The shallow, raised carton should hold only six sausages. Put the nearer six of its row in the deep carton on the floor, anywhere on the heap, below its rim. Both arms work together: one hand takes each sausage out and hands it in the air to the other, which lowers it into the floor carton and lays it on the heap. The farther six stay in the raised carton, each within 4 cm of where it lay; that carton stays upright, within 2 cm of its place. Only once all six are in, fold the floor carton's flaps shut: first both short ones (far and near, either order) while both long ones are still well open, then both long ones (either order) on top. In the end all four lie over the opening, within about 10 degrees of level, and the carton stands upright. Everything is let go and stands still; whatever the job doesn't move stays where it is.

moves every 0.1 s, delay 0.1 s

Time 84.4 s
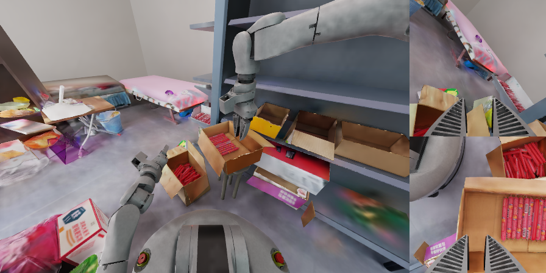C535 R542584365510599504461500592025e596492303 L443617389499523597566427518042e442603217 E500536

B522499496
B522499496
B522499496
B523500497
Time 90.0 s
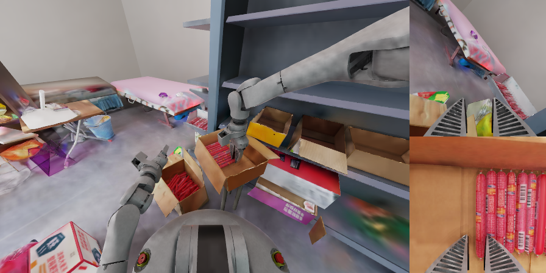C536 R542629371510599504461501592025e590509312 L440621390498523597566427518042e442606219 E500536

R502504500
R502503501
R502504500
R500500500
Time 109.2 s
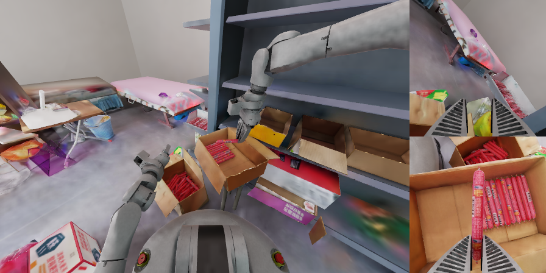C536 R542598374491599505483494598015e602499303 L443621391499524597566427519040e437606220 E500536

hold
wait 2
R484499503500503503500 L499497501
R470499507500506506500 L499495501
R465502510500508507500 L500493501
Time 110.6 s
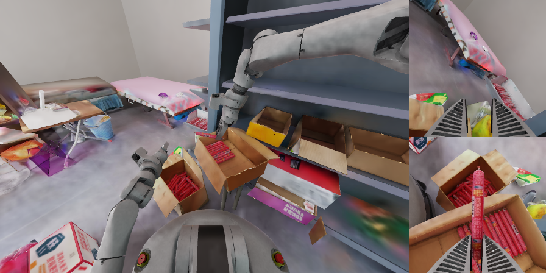C536 R512596380472595509505492600015e592505311 L441616392497524597566428520040e437606221 E500536

R480507505499505504500 L502495501
R479508505500505503500 L502495501
R470507509500507505500 L501493502
R466510509500507506500 L501493502
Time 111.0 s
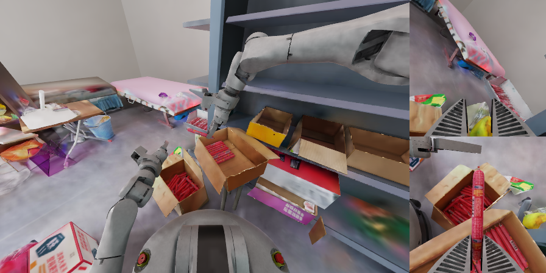C536 R500597383466593512514493599015e587511314 L441614392497523597566428519040e436606222 E500536

R479510506500505504500 L502495501
R479513506500504503500e489520507 L502496501
R473515510500505504500 L502495501
R470521510499506505500 L502493501
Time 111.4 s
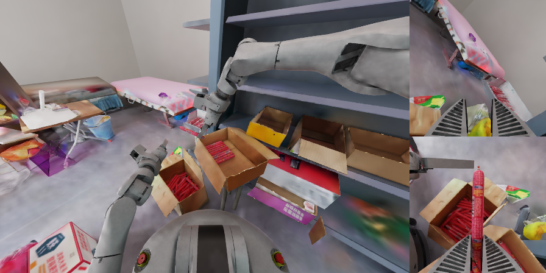C536 R490600386460591515521493597015e582517317 L440611392497523597566428519040e436606222 E500536

R480516505499504504500 L503495501
R481517505500504503500 L503496501
R475519509500505504500 L502495501
R470523509499505504500 L502493502
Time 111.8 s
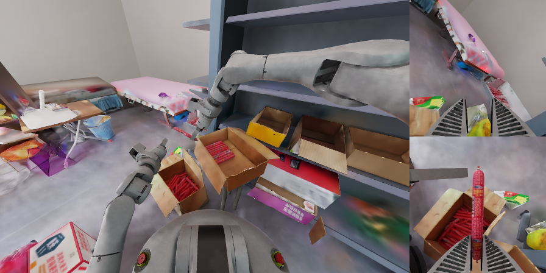C536 R480606389456588517528495596015e576524319 L440609392497523597566427519040e436607223 E500536

R479517506500503503500 L503495502
R477516506500503503500e485522502 L503495501
R473518509500504504500 L502495501
R472527509500505504500 L502494501
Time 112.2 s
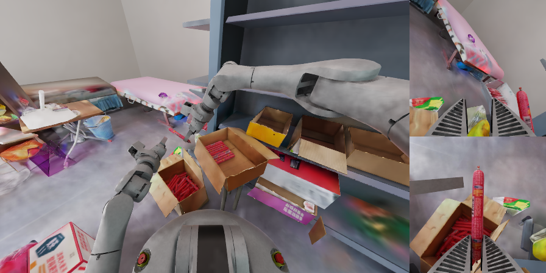C536 R470611392453586520534497594015e570531320 L440607393497523597566427519040e436607224 E500536

R480519506500504503500 L502496501
R478517505499503504500 L502499506
R473518510500504505500 L503502511
R468522510501505505500 L503504513
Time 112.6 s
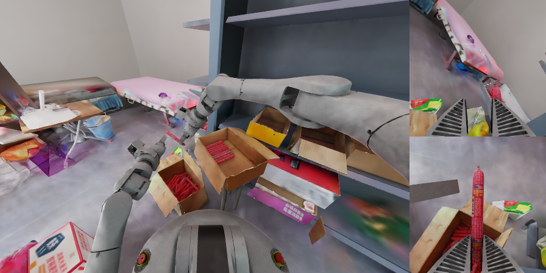C536 R462618396450583522539499592015e563538319 L439606395497523597566427519040e436607226 E500536

R477516505500504503500 L503502509
R489508500 L503504518
R497502501 L503507529
R500501502 L502504527501501500491
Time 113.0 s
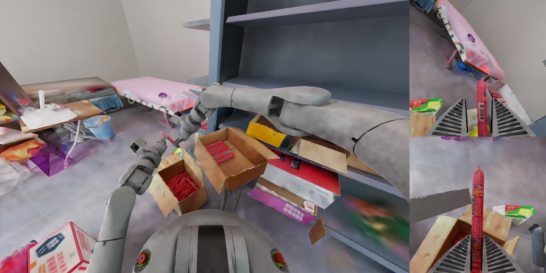C536 R456622397448582524542500591015e557542319 L440609402498524597566427520040e436608231 E500536

R500501502 L501500520501500500491
R500501502 L501500512501500500474
L501500507501500500480
R500500502501500500490 L501500503500500500492
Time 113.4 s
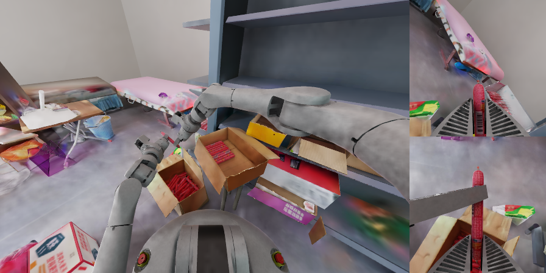C536 R456622397448582524542500591015e557543319 L440609407498523597566427519017e436608237 E500536

R500500500500500500504 L500501502500500500494
R500499499500500500516 L501501501500501500494
R501499499500500500516 L501501501500501500494
R509487495500499500512 L502512491498501500490
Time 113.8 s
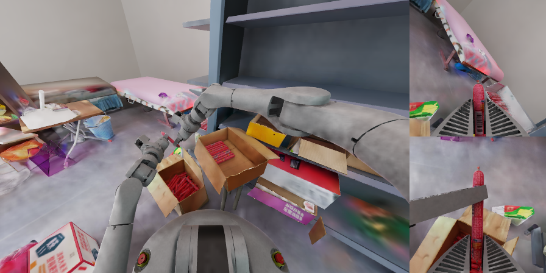C536 R456622397448582524542500591023e558542319 L440609407498523597566427519016e436608237 E500536

R518475492 L505523482496501500490
R523469493 L506529477495501500490
R527474493500499497500e523490501 L508532482492502500490
R531477491500497496500e522488500 L508535487489502500490
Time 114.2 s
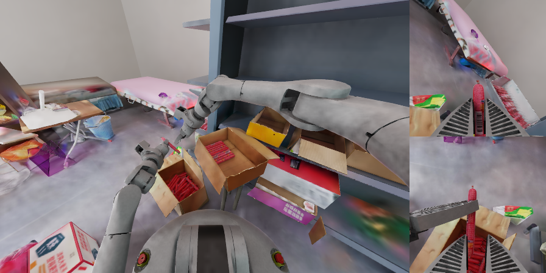C536 R461613394448582523541500591029e565538319 L440618401498528596566428522016e436608233 E500536

R531482489500496495500 L509534491488502500490e506501504
R535487490500494493500 L509533492488502500490e507502507
R538492490501492491500 L511535492488502500490
R536493492501492492500 L510532493489502500490
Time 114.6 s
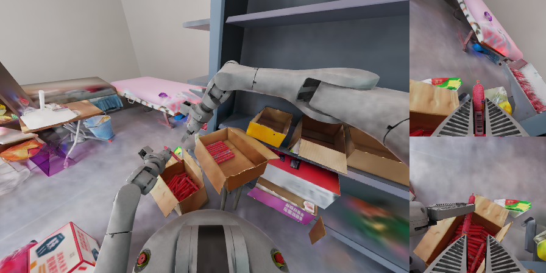C536 R475607388453586518532497595029e574531319 L443634397499545589567434534016e438608234 E500536

R535493491500492492500 L511532492488502499490
R536493491501491491500 L511534492488502499490
R532492492501491492500 L510531493489502500490
R531492492501491492500 L510532493489502500490
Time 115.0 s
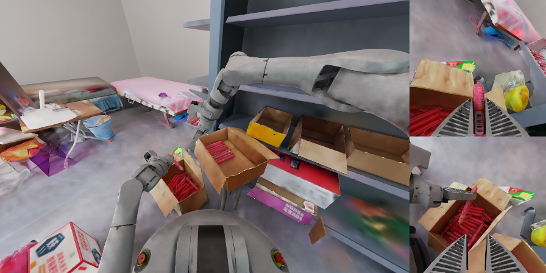C536 R488606383462592512520495598029e580524318 L446648393501559580568441543016e439609239 E500536

R533493491501491492500 L511534494488502499490
R532493491501491492500 L511533494488502499490
R532493492501492492500 L511532496490502500490
R533493491501491492500e513488494 L511534498490502500490
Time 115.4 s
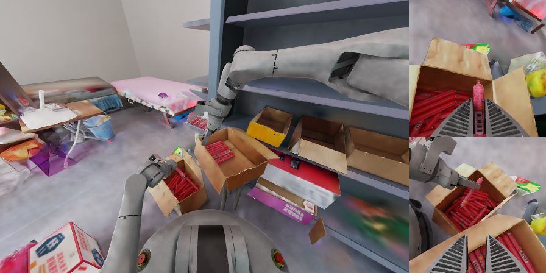C536 R501604379471595508507493600029e585517316 L449662390502571570568448551016e441608245 E500536

R532493490500491492500e513490494 L511534497490502500490e511499520
R532498490500491492496 L511532500491502500490e511498520
R532499492500491491500 L514534501492502499490
R530499492500491492500 L511533502492501499490
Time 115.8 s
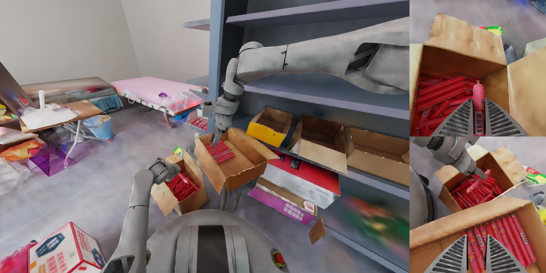C536 R514604375482598505493494600025e589513314 L453676389503580560570455556016e443608253 E500536

R527504496501491492500 L511532504493501500490
R527511498501491492500 L510532507494501500490
R524513499500491492500 L510531507495501499490
R521520502500491492500 L509531508495501500490
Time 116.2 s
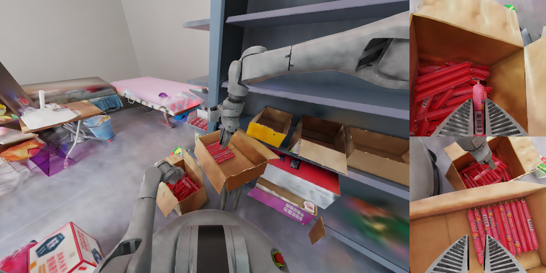C536 R523607373491600504482494598025e591511313 L457689390504585553570460559016e444606260 E500536

R519526506500491492500 L509532508495501500490
R517528505499492492500 L508528508496500500504
R510518503499495495500e492499503 L503517507
R508515502500496496500e492497502 L504513506498500500490
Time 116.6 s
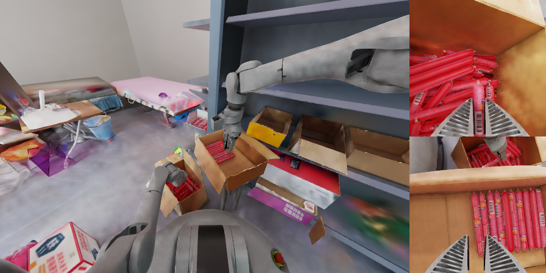C536 R531617375502600502470498595025e589513314 L461702392505588546571464561016e443603270 E500536

R507513506501495496500 L504514505
R507513505500496496500 L503513506498501500504
R507512503500497497500 L502511505
R507511502500497497500 L501508505499500500490
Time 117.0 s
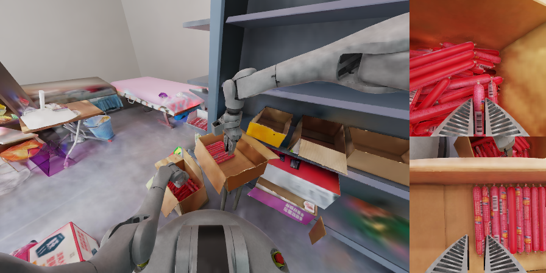C536 R533621377506600503465499594025e587513315 L462708393505590544571466562016e443600275 E500536

R506509502500498498500 L501507504
R504507502500498498500e494495501 L500505504500500500504
R505506502e494493501 L500504503
R501502504501498499500 L500504503499500500500
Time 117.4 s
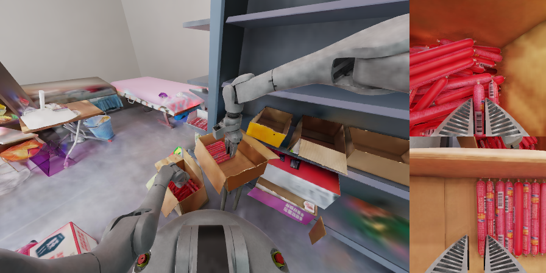C536 R535625377508600503462500593025e586513315 L463711393505590543571467562016e443598278 E500536

R503503503501498498500 L500504503499500500490
R504505502 L500503504
R503504503 L499502503500500500504
R503502502 L499501502
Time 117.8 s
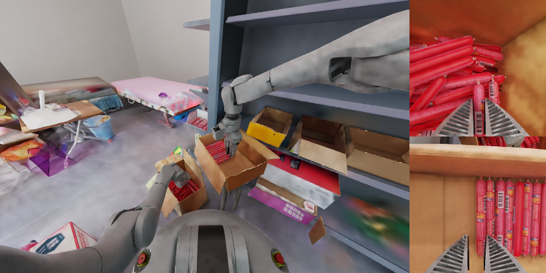C536 R535626377509599504461500592025e585512315 L464712394505591541571467562016e443597281 E500536

R502501501 L498500502
R502501501 L498500501500500501490
R502501501 L498499501
R502501501 L499500501500500500504
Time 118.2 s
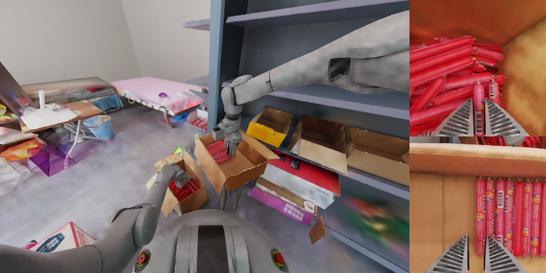C536 R536626378510599504461500592025e584513315 L463712394505591541571468562016e443597281 E500536

R502501501
hold
Re497496500 L499500500500500500490
Re497496500
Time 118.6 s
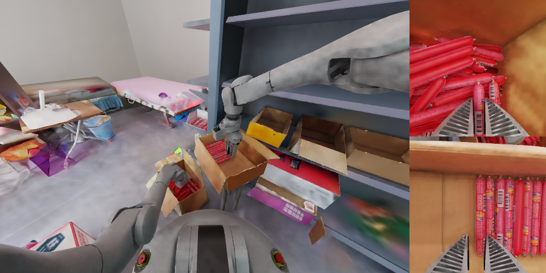C536 R537627378510599504461501592025e584512315 L463712394505591541571468562016e443597282 E500536

R498497501 L500500500500500500504
R499498501
hold
L500500500500500500490
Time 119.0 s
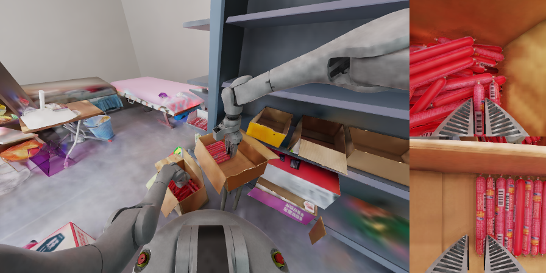C536 R536626378510599504460500592025e584512315 L463712394505591541571468562016e443597282 E500536

hold
L500500500500500500504
hold
hold
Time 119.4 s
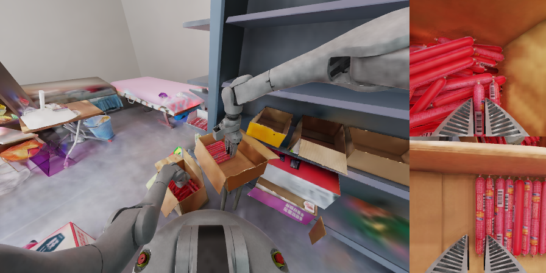C536 R536626378510599504461500592025e584512315 L463712394505591541571468562016e443597282 E500536

L500500500500500500490
hold
R501502500 L500500500500500500504
R501504500
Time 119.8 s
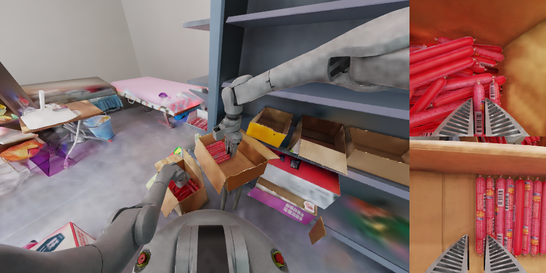C536 R536626378510599504461500592025e584512315 L463712394505591541571468562016e443597282 E500536

R502506500
R502507499 L500500500500500500490
R502507500
R502505500 L500500500500500500504
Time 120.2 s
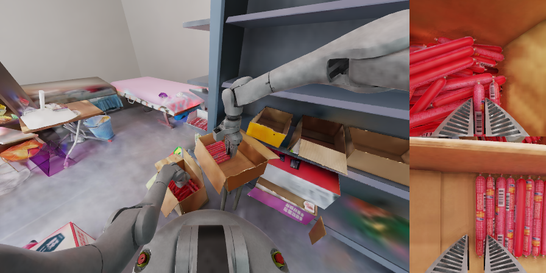C536 R536628378510599504461500592025e584512315 L463712394505591541571468562016e443597282 E500536

R502505500e496498501
R502505500e496498501
R500502501 L500500500500500500490
R500503501
